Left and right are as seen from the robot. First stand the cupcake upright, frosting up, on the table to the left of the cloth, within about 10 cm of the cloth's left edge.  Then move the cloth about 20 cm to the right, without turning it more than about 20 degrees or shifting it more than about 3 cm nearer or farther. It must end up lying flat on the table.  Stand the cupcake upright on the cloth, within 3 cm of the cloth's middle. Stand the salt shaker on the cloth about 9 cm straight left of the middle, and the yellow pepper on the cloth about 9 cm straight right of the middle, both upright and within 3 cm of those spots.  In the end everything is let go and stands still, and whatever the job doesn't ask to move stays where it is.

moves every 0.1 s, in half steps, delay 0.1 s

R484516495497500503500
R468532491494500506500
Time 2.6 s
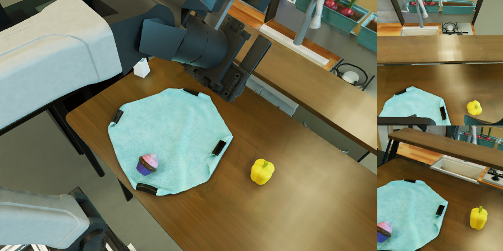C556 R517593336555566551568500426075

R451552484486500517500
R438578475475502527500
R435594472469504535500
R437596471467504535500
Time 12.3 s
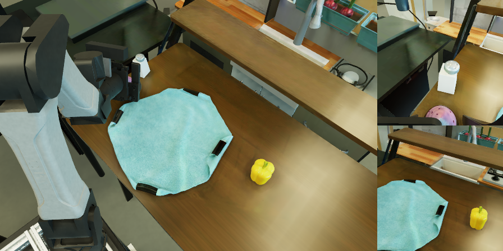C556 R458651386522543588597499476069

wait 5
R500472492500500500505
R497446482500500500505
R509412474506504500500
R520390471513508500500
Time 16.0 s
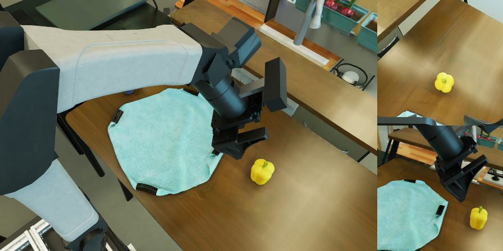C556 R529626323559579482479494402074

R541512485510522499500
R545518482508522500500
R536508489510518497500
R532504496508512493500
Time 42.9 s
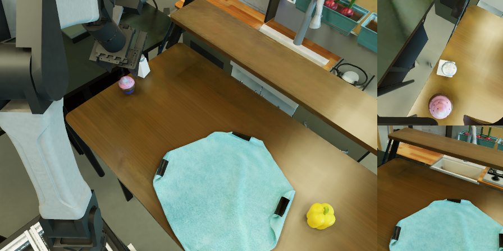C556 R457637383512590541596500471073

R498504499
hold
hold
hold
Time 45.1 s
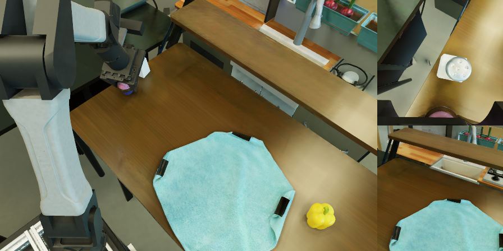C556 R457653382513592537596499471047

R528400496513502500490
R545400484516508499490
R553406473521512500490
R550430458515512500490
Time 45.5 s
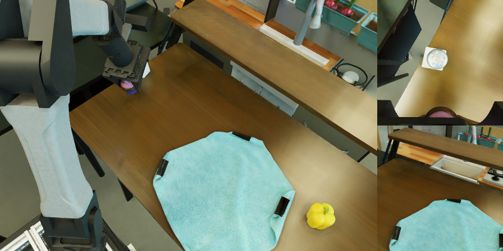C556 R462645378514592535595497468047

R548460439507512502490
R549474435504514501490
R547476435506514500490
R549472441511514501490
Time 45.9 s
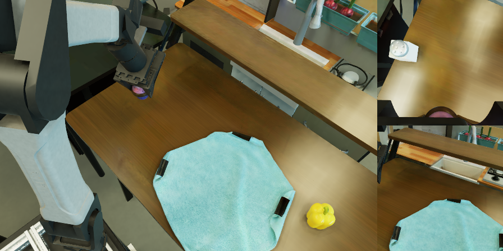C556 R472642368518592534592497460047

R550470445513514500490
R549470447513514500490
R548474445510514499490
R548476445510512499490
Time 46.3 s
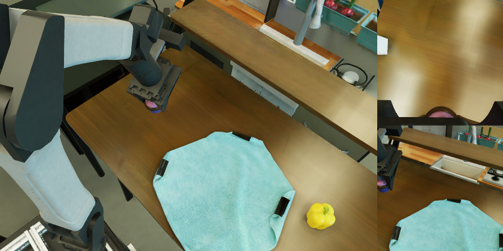C556 R481641357521592532587497451047

R548478445510512499490
R548478445510512499490
R550478445510512499490
R547478448510510499490
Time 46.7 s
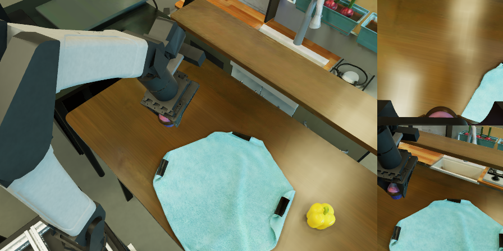C556 R490641346524592530581497442047

R549480447510510497490
R548480445511510496490
R546482446510510497490
R548482445510510497490
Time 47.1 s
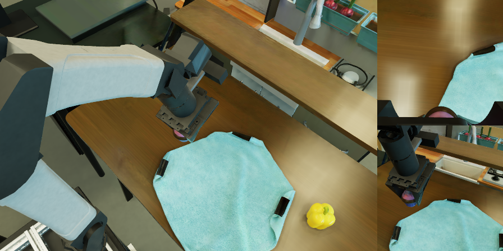C556 R499641336527592528575498434047

R548482445510510497490
R544484447509510495490
R546484446509510495490
R549484447509510495490
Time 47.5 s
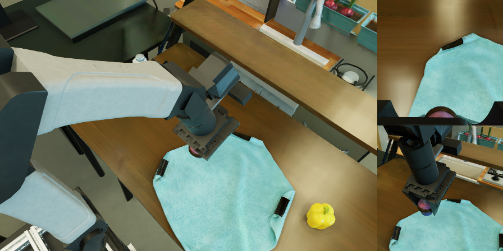C556 R508641325529592525569498427047

R549484449509510495490
R548492452508508493490
R547498454506506494490
R531500472505502496490
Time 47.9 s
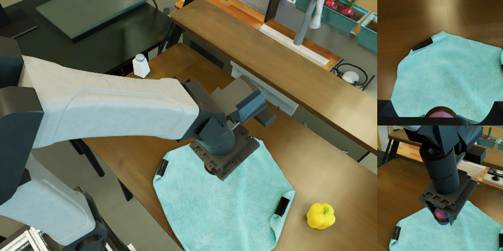C556 R516641315533591524561499421047

R520516477
R521522485506498498490
R518526482
R505522484
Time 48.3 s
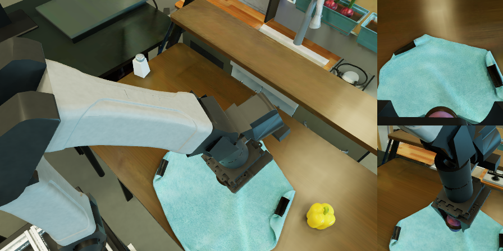C556 R522643310535591524560499420047

R498520494
R498518501
R496520501
R494520500
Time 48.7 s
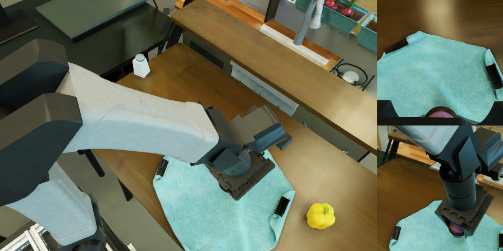C556 R523647309534591524560499420047

R494518502
R496516501
R496514501
R496510501
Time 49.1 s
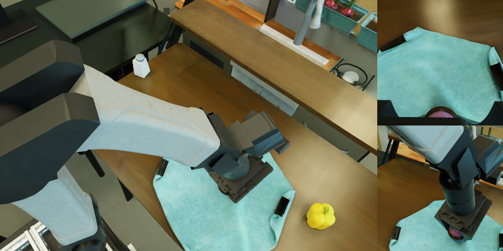C556 R523651309534591524560499420047

R496504501
R496500501
R496498501
R496498501
R497498503504500499523
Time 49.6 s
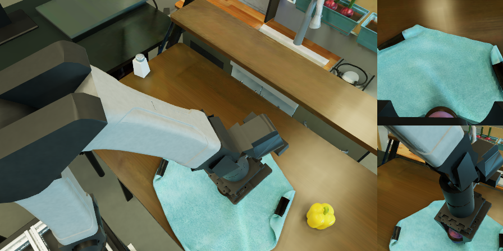C556 R522652309533591524560499420047

R499496502504500499523
R501494502503500497522
R501494502
R501494502
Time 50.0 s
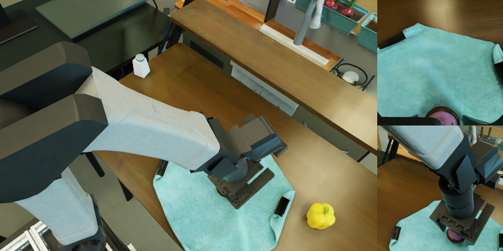C556 R522653309533591525560500420070

R502490501
R505490503
R504492501
hold
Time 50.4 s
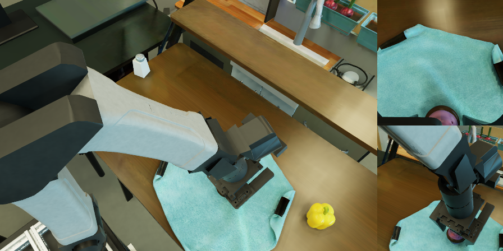C556 R522652309534591526560500420069

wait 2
R497470497
R492442494
R485402500
R492372515502500493500
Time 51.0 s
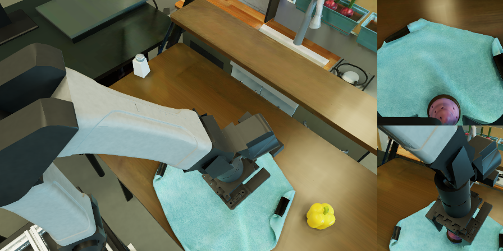C556 R518648307530592524560501420069

R495378537503496489500
R489402554505496488500
R474440565501496496500
R465462569499498498500
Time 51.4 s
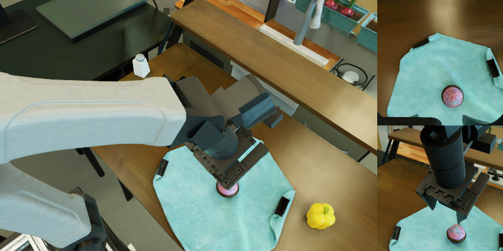C556 R514631312532591528564501423069

R468468573499498496500
R468472573499500496500
R470472574498500494500
R470476574499502496500
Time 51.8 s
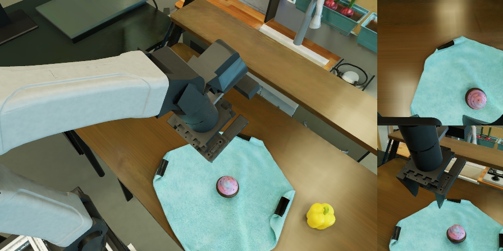C556 R506628324529591530569502427069

R468480575499502496495
R467488575498502499495
R467494575496502499500
R465494576496500499500
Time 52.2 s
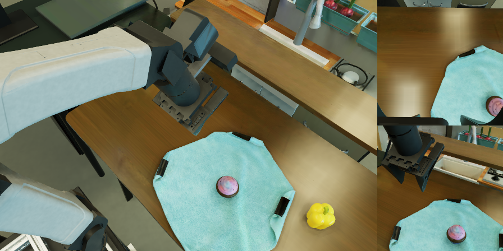C556 R498625336529590532572502431064

R465492578496500499500
R465492578495500497500
R466492580497500497500
R463494578495500497500
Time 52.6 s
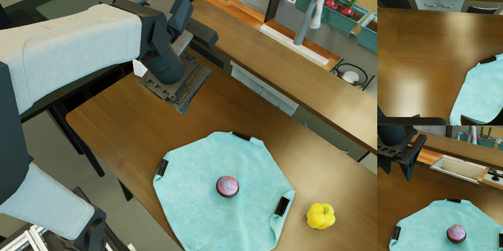C556 R491624348527590533575501434064

R463494578495500497500
R462496581497500497500
R463496583497500497500
R462498581497498497500
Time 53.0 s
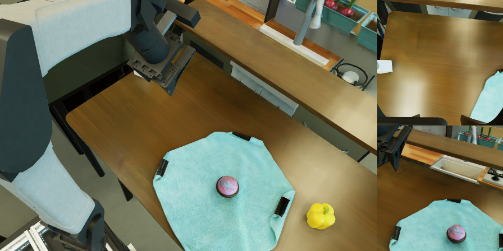C556 R484623360526590534578501437064

R460498581497498497500
R458500582497498497500
R458500582497496497500
R458502582497496497500
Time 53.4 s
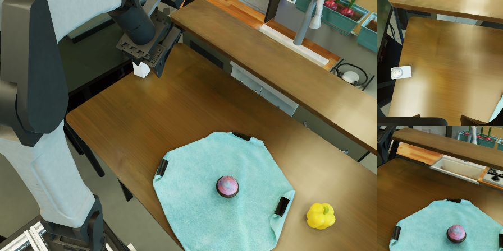C556 R476621373525590535581501441064

R458504582497496497500
R456506582497496497500
R458516582497496497500
R458524582497496497500
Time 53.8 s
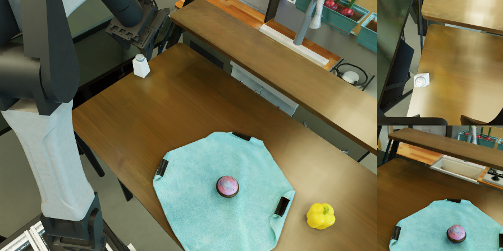C556 R469620385523590536583501445064

R473526554
R480540544
R487546540495500497500
R488550543
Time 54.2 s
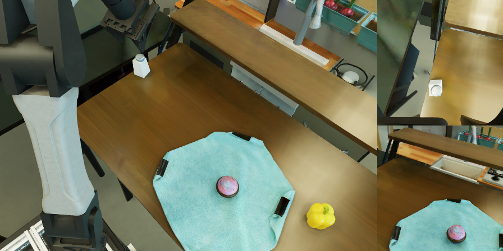C556 R465623394522590537585501447064

R489542533
R491538526
R495534525
R496538522
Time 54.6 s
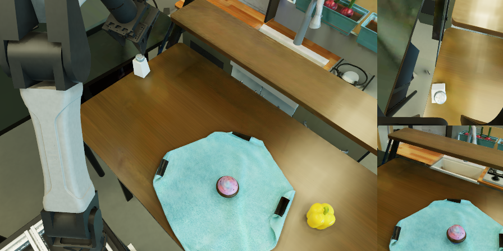C556 R464628397522591536585501447064

R496544516
R497548511494500495500
R496550507493500496500
R497554503491500497500
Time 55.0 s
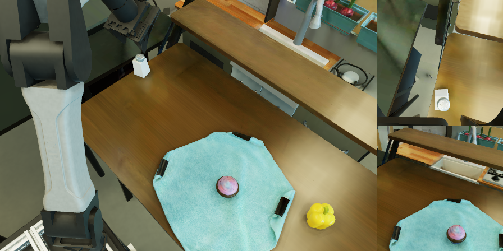C556 R465629400522589539585502447064

R498560499489500497500
R497558497489500497500
R496552493489500497500
R496546493489500497500
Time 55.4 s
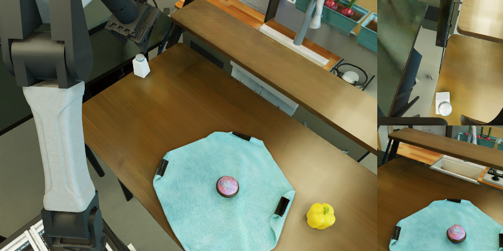C556 R465630401522589540585503447064

R496544493489500497500
R496542495489500497500
R496542495489500497500
R496536495491500497500
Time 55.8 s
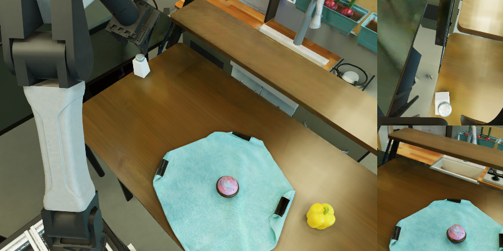C556 R465633401522590538585502447064

R497518497
R498504499
hold
hold
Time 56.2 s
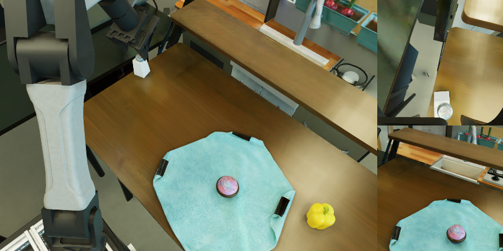C556 R464636400523591535585499447064

hold
R501518498500498500500
R503536495
R506556494498494501500
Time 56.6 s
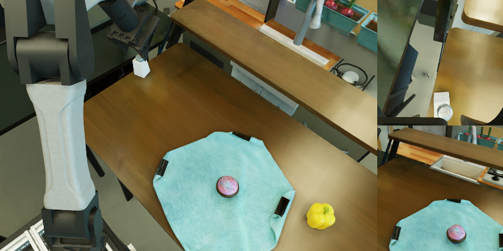C556 R464638400524590536585499447064

R508564498498494501500
R507558502498494501500
R504554499496494501500
R504534499497494503500
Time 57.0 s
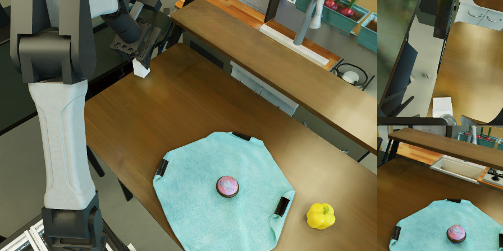C556 R464647401524590537586498448064

R504516499
R502504501501496502460
R502502501501498504460
R502504499501498504460
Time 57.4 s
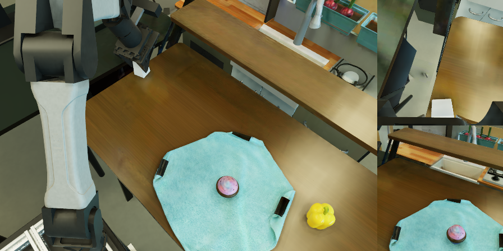C556 R465649401524590536586498449040

R502504499499498502471
R504502499499498502472
R504502499499498502472
R504502499499500502472
